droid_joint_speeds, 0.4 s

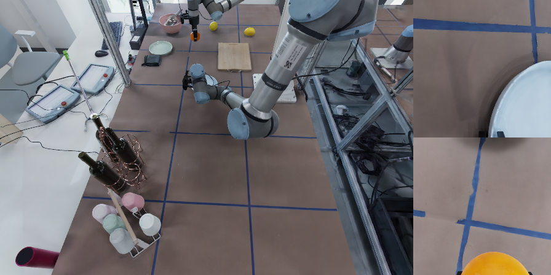R joints 55 -73 90 -78 124 35, 554 -448 84, 0 0 -100, 17 -99 0, 66. L joints -35 -127 -72 -138 -123 -72, 472 86 21, -4 -42 -91, -8 -90 42, 16. Camera 383 1102 1001, 4 -56 -83, -100 -5 -1

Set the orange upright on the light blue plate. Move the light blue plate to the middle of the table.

[0.02, 0.04, 0.21, -0.26, 0.01, -0.02, 0.70, -0.11, 0.16, -0.33, 0.21, -0.11, 0.05, 0.55]
